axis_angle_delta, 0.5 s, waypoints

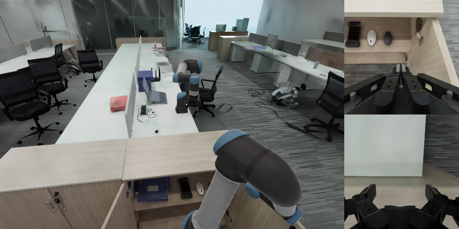R -35 -242 592, 0 0 -100, -100 -9 0, 85. L -309 368 429, 4 -46 -89, -100 -9 0, 1. Camera 195 1022 1342, -4 -85 -53, -100 4 0

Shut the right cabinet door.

right position: 0.0 0.0 0.0; rotation: 0.93 -0.26 -0.27 0.1; gripper: 8.5
left position: -16.0 10.3 1.8; rotation: 1.00 0.08 0.00 2.7; gripper: 0.0
